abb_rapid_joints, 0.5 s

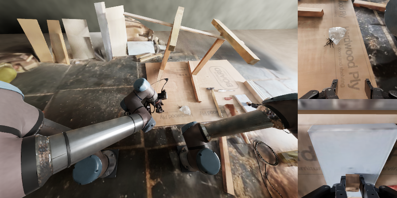R joints 7 -40 71 -123 -51 -84, 398 -1033 66, 64 4 -77, -5 100 1, 27. L joints 34 -84 123 -154 -109 -145, 341 -117 179, -5 -50 -86, -100 9 0, 53. Camera 71 16 771, 51 -5 -86, -5 -100 3
T_ROB_R: MoveAbsJ [7.2,-40.3,70.7,-123.3,-50.6,-84.1], vmax, fine, tool0;
T_ROB_R: g_MoveTo 27.5;
T_ROB_L: MoveAbsJ [33.9,-84.4,123.5,-153.8,-108.7,-144.6], vmax, fine, tool0;
T_ROB_L: g_MoveTo 52.8;

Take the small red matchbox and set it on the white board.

T_ROB_R: MoveAbsJ [7.2,-40.1,70.7,-123.6,-50.4,-84.0], vmax, fine, tool0;
T_ROB_R: g_MoveTo 5.7;
T_ROB_L: g_MoveTo 52.2;
